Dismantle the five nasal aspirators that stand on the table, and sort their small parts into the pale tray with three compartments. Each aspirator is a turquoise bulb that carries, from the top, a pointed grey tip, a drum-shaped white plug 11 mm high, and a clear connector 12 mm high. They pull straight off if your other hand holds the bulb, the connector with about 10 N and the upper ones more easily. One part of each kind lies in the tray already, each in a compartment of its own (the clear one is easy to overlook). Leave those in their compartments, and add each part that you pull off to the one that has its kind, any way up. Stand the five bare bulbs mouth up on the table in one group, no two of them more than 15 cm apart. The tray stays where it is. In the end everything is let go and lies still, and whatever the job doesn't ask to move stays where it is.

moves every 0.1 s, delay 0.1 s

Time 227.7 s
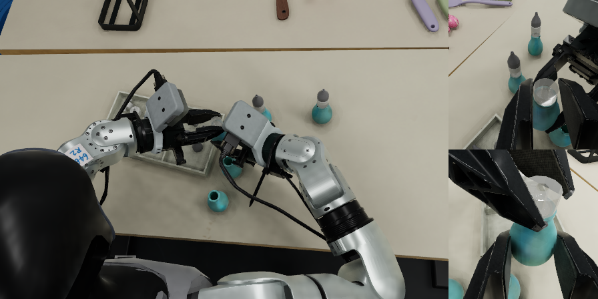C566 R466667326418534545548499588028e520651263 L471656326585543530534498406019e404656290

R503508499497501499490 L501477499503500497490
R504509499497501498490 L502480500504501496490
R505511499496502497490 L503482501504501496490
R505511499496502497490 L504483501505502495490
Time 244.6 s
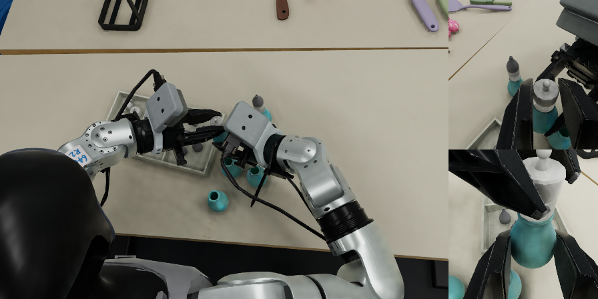C566 R467669326418536545548501588029e520652262 L472656326586540531534499406019e404656290

L500500500500500499482
L500500500500500499482
L500494500
L500489500
L500484499
L500479500
R501502499 L500480500
L499489499
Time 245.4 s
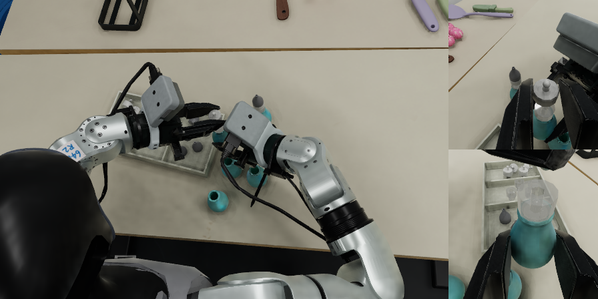C566 R467669325418536544548501588029e520652262 L472650326587538531534500406019e405655291

L484495500
L470499500500499501490
L451510505499493502490
L442523508498489502490
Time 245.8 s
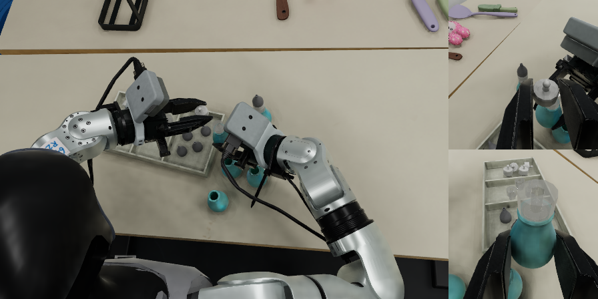C566 R467669325418536544548501588029e520652262 L463649327585540534537500407019e400654289

L437529513498485502490
L438529515499484502490
L438529517500483502490
L436531518499482502490
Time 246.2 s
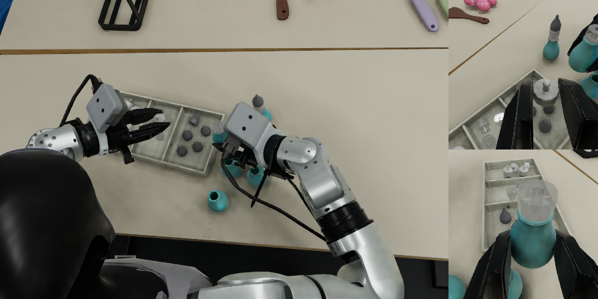C566 R467669325418536544548501588029e520652262 L442661332577544547553498415019e388656278

L434532519499482503490
L433533519498481503490
L443536515498484503490
L454539511497487503490
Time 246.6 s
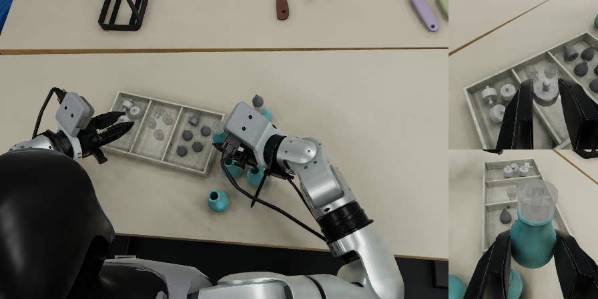C566 R467669325418536544548501588029e520652262 L424671338566546559567499426019e383657269

L473534505498493503490
L486529501498497502490
L495519497
L496512496
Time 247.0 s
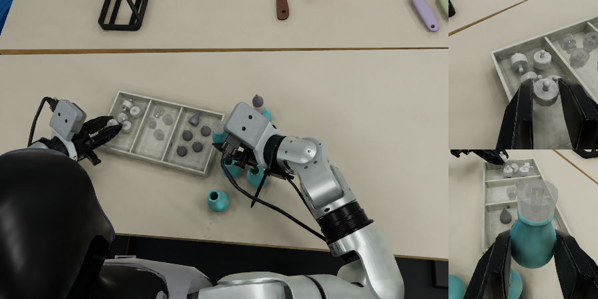C566 R467669325418536544548501588029e520652262 L416680342560548564573500432019e383658267

L496508495
L497507495
L497507495
L498504497
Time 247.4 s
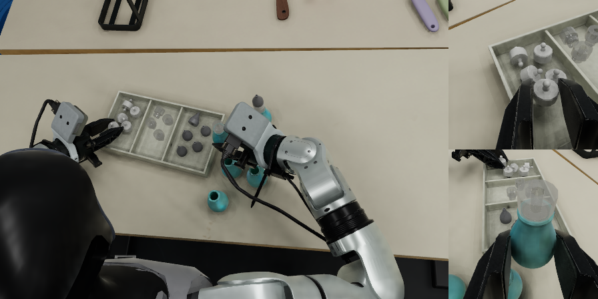C566 R467669325418536544548501588029e520652262 L415682341560549564573499432019e383659266

L498502498
L498501499
hold
hold
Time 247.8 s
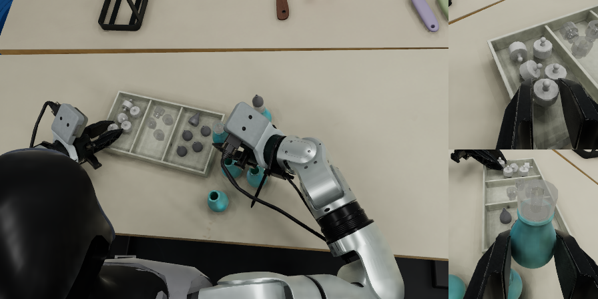C566 R467669325418536544548501588029e520652262 L415682340560549563573499432019e383659266

hold
L500500500500499500515
L500500500500499500515
L500499500500500500512
hold
L503488497
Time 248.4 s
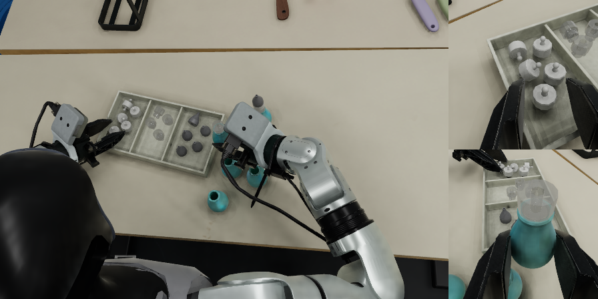C566 R467669325418536544548501588029e520652262 L415682340559550563573499432032e383658266

L506476495500502500500
L529468488502509498500
L549469482503515496500
L565469480505519495500
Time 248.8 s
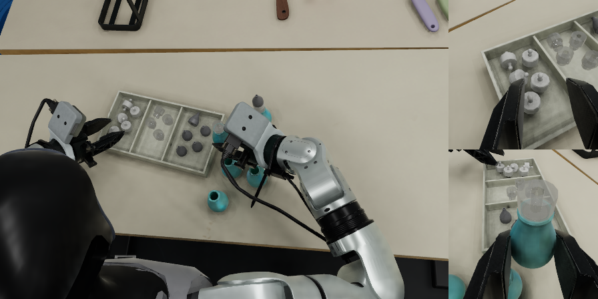C566 R467669325418536544548501588029e520652262 L419676337562550560570499429032e382657266

L571470478504520495500
L570472478504520496500
L569473476503520496500
L569476476502520496500
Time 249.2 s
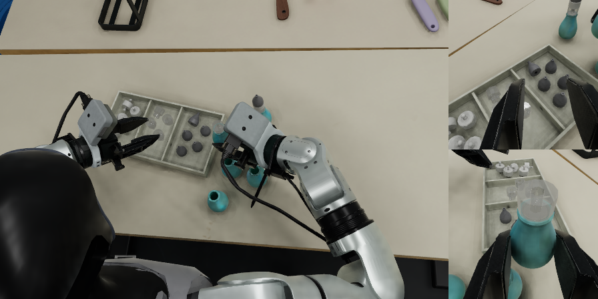C566 R467669325418536544548501588029e520652262 L442666330577543547553499415032e387659272

L568478477501519497500
L560487488501514499500
L552494499500508500500
L537501506499504501500
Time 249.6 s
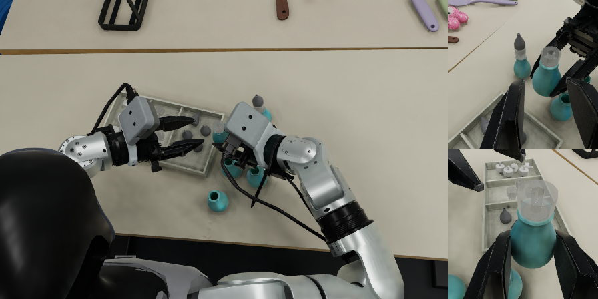C566 R467669325418536544548501588029e520652262 L464658323587538532535499406032e396659282

L526502509
L514501506
L509498503
L505495501
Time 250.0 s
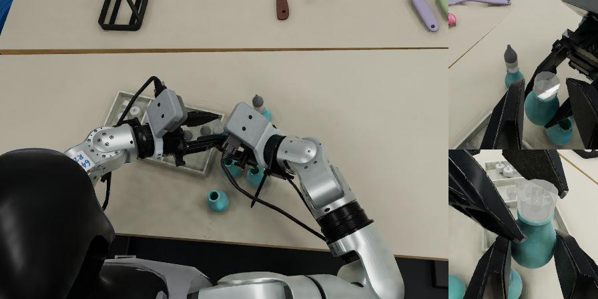C566 R467669325418536544548501588029e520652262 L471660325586540530534497406032e403659286

L505494501
L505494500503501499500
L505494500503501499500
L503496500
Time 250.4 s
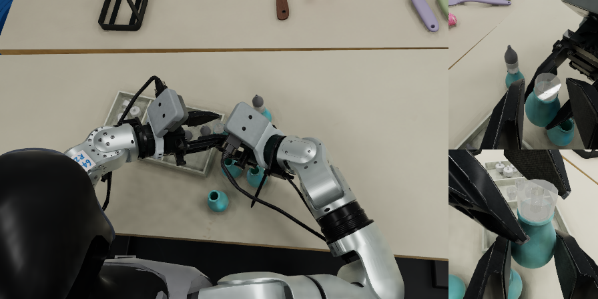C566 R467669325418536544548501588029e520652262 L471660325586540531534498406032e403658287

L502497500
L502498500
hold
hold
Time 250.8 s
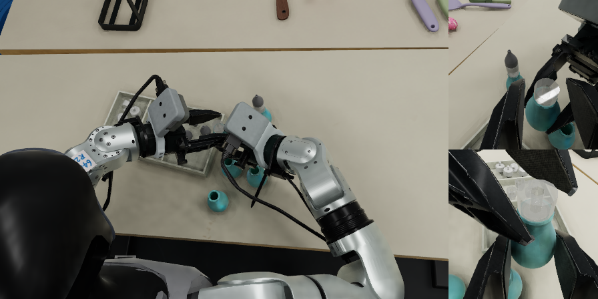C566 R467669325418536544548501588029e520652262 L472659325587539531533499406032e403658287

hold
hold
L500500500500500500468
L500500500500500500468
L500500500500500500482
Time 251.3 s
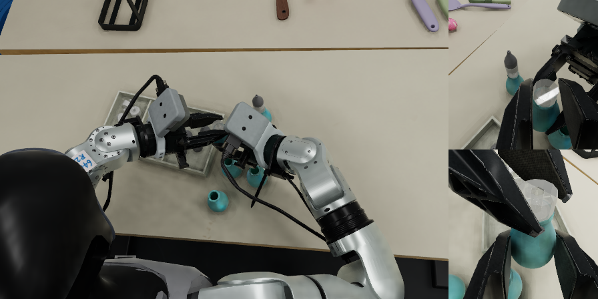C566 R467669325418536544548501588029e520652262 L472659325587539531533499406019e403658287

L500500500500500500482
L500500500500500500482
hold
L500494500
L500488500
L500482500
L499477500
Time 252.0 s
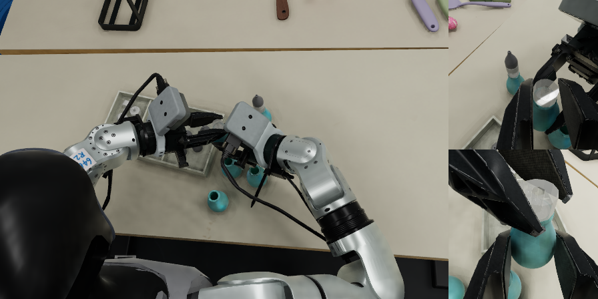C566 R467668326418535545548500588029e520652262 L472658325586542530534499406019e404657288

R501504500 L500476500
R502507499497501499490 L501476500502500497490
R503509499496502498490 L502479501503501496490
R504510499496503498490 L503481501504501496490
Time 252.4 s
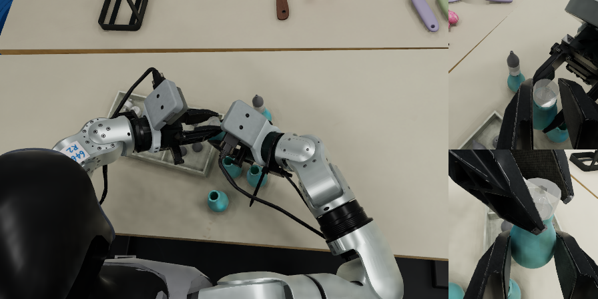C566 R465666326416532544546498589029e520652263 L471655325584545530536496407019e406655291

R505511499495503498490 L504482501505501495490
R505511499495502498490 L504482501506501495490
R505512499495502498490 L504482501506502495490
R505512499495502498490 L504483501505502495490
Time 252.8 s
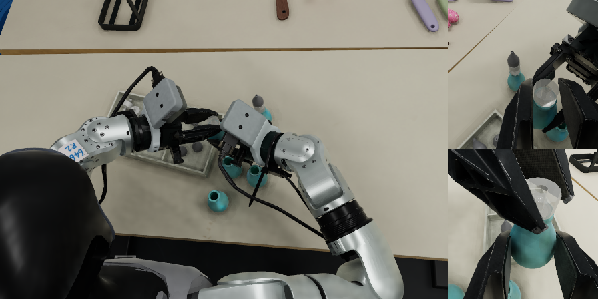C566 R465665326416532544546497589029e520652263 L471655326584545531536497407019e406655291

R505512499495502498490 L504484501505502496490
R504512498495502498490 L503489500504501497490
R499498500 L497512498496499504490
R498496501 L496515499495499504490
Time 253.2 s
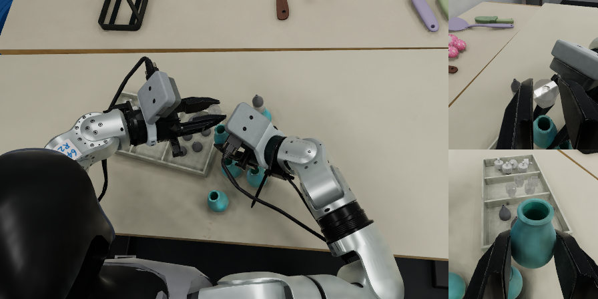C566 R467670325419537545549502587029e520652262 L473647326588535532533502406019e407654292

R499497500 L497513499496499503490
L498510499497499502490
L499507500
L499504500
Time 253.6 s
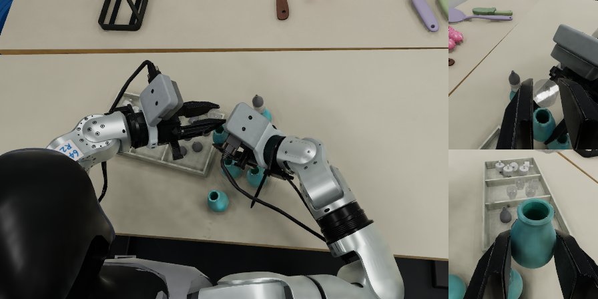C566 R467670325418536545548501588029e520652262 L472650326587539531534500406019e407654292

hold
hold
hold
hold
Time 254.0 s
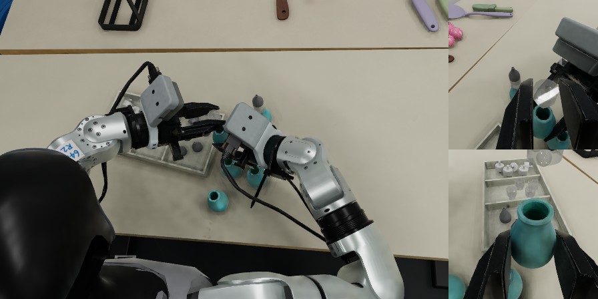C566 R467669325418536545548501587029e520651260 L472650326586539531534500406019e405655291

R503500485500498500490 L486500500
R507499469500496500490 L472500500
R511496449501494500490 L456511505500495501490
R512492438502492501490 L450520507500492501490
R510502443502492501490 L446530511500489502490
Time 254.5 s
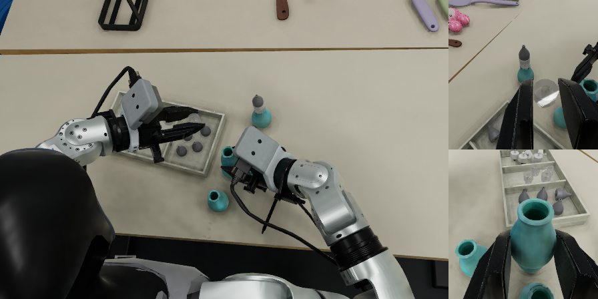C566 R472672309417539540545503589029e523649249 L458657327583544534539497408019e396656286

R507511455504493502490 L447530514501489502490
R504526477504495501490 L448530517502488502490
R502538490502497500490 L445533518501487503490
R500539496 L455533516501489503490
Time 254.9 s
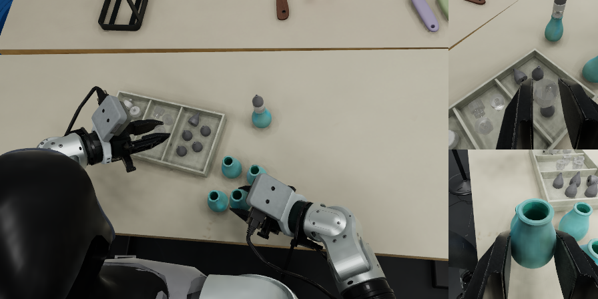C566 R473677299414535538540499592029e521647238 L440671331576548544552496415018e387658274

R499535494 L465534513501491503490
R499522493 L481527509502495502490
R498512494 L491522504502498502490
R498505495 L498511502
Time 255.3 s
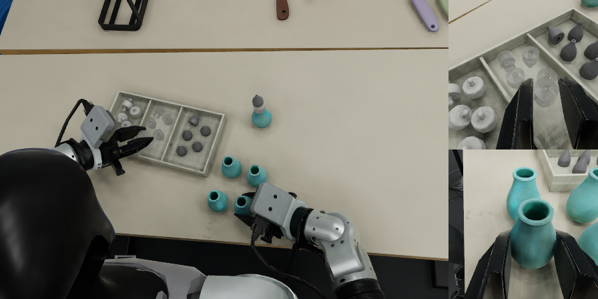C566 R473685298414536537539499592029e519651238 L432681334571549550559498419018e385659269

R498504495 L499504500
R498503496
R498503496
R499503496
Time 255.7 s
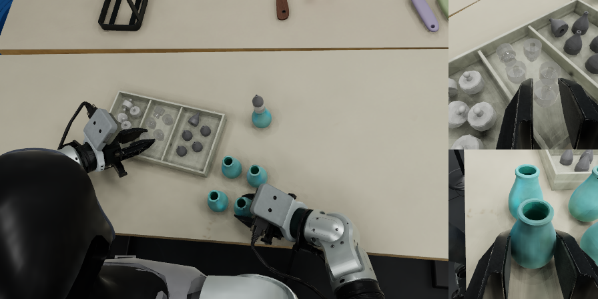C566 R473685298414536536539500592029e519651238 L432683334571550550559499419018e385660268

R500502498
R500501498
hold
hold
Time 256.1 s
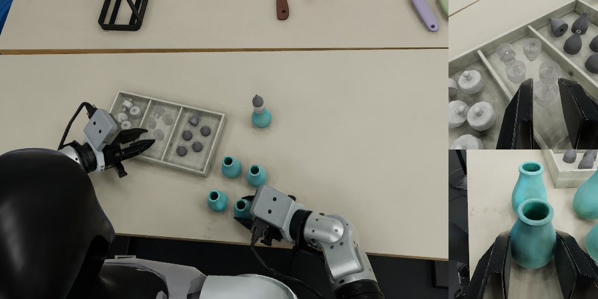C566 R473686297414536536539501592029e518651238 L432683334571550550558499419018e385660268

hold
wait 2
R500500500500500500523 L499500501500500500516
R500499500500500500523 L499500501500500500516
R500499500500500500518 L499500501500500500512
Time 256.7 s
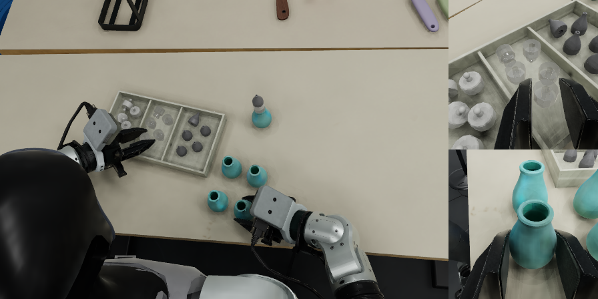C566 R473686297414536536539501592047e519651238 L432682334571549550558499418031e385659268

L499500501
R511493497 L502487498500501500500
R521486493 L505474496
R534477503501505501500 L527460490501507497500
